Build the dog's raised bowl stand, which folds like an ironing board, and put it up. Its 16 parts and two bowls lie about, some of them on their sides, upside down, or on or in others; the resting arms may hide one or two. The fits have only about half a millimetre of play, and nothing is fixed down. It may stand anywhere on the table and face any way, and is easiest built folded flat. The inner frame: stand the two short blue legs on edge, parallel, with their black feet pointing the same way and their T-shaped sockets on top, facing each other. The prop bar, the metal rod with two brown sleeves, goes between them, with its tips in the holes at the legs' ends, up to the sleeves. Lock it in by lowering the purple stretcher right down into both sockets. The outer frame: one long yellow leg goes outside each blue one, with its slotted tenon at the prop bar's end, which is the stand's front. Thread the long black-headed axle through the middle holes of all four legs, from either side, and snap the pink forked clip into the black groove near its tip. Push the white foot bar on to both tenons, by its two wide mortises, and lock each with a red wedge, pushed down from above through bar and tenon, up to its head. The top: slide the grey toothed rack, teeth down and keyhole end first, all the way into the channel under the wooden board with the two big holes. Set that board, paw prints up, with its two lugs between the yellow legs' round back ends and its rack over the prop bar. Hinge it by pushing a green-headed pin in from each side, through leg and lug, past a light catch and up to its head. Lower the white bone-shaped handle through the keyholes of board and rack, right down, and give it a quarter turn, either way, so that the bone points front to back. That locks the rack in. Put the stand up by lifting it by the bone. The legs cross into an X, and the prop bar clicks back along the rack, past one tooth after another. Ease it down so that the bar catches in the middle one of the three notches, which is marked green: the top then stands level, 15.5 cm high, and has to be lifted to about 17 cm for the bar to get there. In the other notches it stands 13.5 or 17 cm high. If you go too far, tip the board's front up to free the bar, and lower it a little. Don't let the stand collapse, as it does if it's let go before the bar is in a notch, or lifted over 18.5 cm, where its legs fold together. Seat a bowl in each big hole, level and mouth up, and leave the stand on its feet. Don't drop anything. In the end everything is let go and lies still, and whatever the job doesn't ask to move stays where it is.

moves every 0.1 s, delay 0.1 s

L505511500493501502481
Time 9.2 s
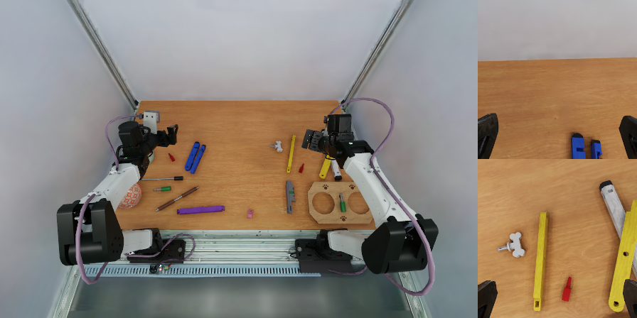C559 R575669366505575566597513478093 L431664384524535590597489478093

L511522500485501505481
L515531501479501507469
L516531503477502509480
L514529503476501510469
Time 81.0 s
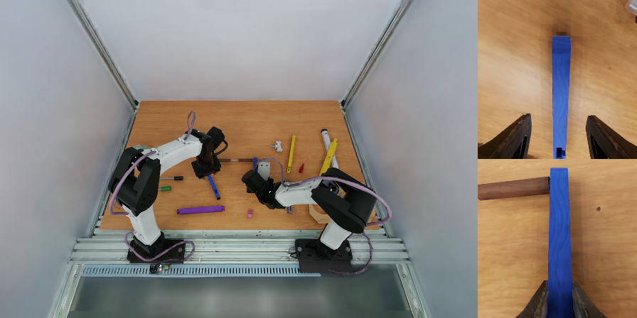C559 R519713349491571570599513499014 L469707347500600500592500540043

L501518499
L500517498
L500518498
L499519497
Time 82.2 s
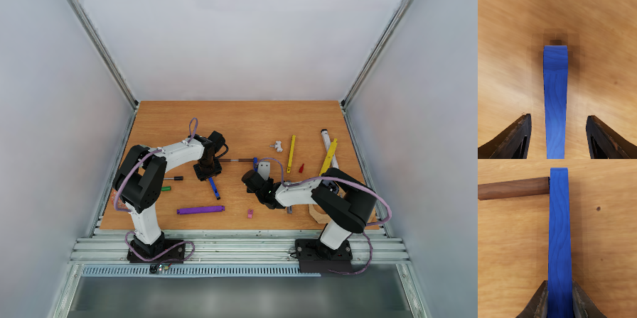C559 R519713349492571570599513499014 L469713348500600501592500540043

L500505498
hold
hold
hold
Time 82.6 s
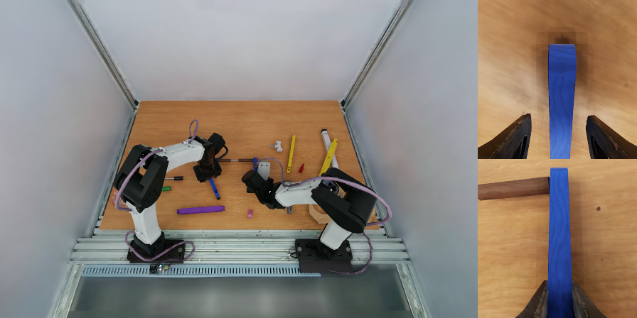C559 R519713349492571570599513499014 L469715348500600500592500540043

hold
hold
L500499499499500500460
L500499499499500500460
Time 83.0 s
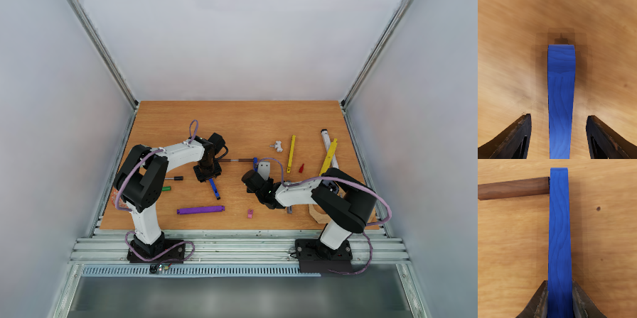C559 R519713349492571570599513499014 L469715347500600500592500540035

L500499499499500500474
L500499500500500500487
L500499500500500500487
L500499500500500500487
L500489500
L500479500
L495471504500502500490
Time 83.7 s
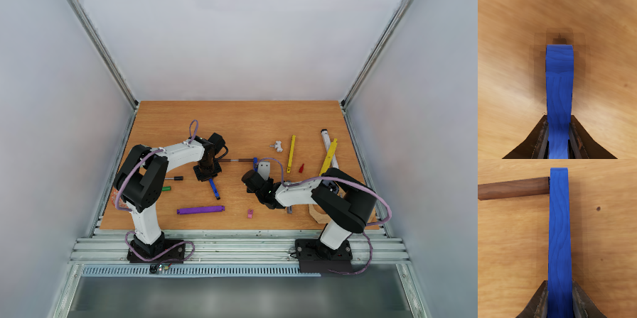C559 R519713349492571570599513499014 L469715347499600499592501540014

L491464510501504499490
L488467515503512499490
L483473517503518498490
L482479516503524499490
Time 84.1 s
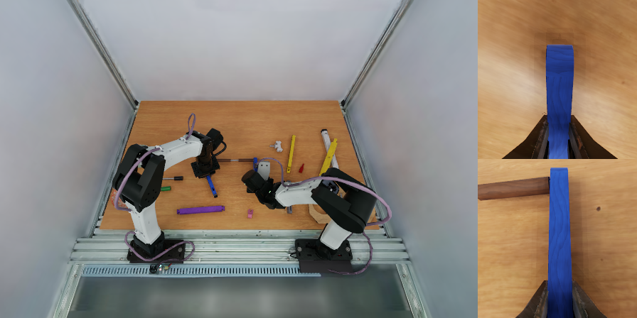C559 R519713349492571570599513499014 L466710349498600497593502536014

L483482517503527498490
L485484519504529498490
L486486521505529498490
L495492519504522498490
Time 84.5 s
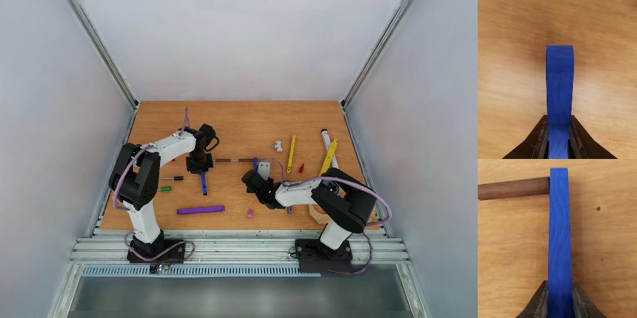C559 R519713349492571570599513499014 L460709353499600497599502512014

L504497517504515499490
L510500515504509499490
L511504513503506499490
L511504512503504499490
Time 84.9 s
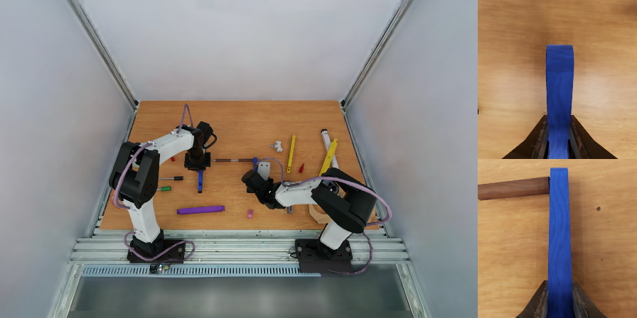C559 R519713349492571570599513499014 L460710355498600497600502503014

L512501513504503498490
L513500514505503498490
L513500515505502498490
L512499514504502498490
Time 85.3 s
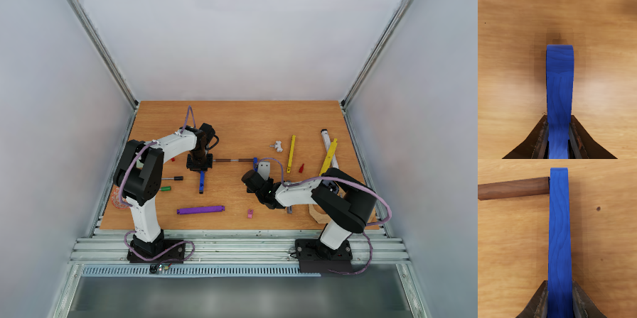C559 R519713349491571570599513499014 L461712355498600497600502501014

L510498513504502498490
L508496511504501498490
L507494510504501498490
L506494510504501499490
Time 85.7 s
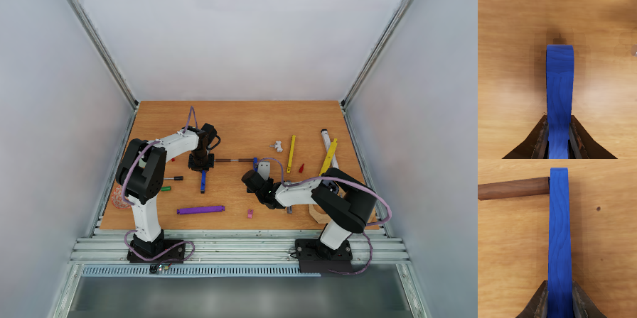C559 R519713349491571570599513499014 L462713356498600497600502500014

L506494509504501499490
L506494509504501499490
L506495508503501499490
L504496506
L501498504
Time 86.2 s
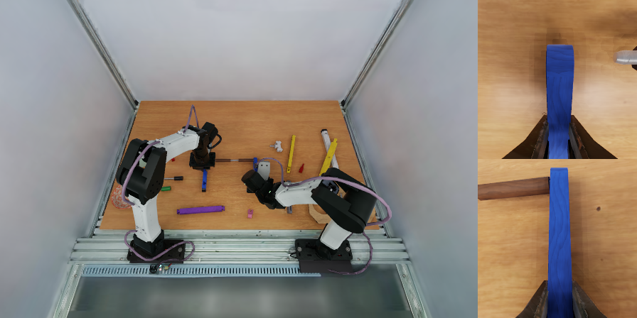C559 R519713349491571570599513499014 L464712358500600500600500500014

hold
hold
L499501499
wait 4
L503500500
L506500501
L509499502
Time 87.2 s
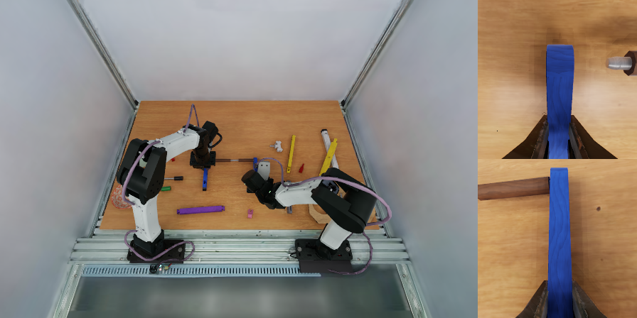C559 R519713349491571570599513499014 L465712359500600500600500499014

L509499501
L509498500
L508498499
L508498500
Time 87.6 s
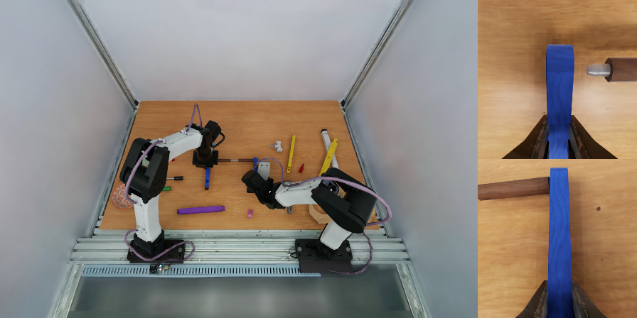C559 R519713349491571570599513499014 L468712360500600501600500497014

L506498499
L503499497
L500499496499497500490
L500499496499497500490
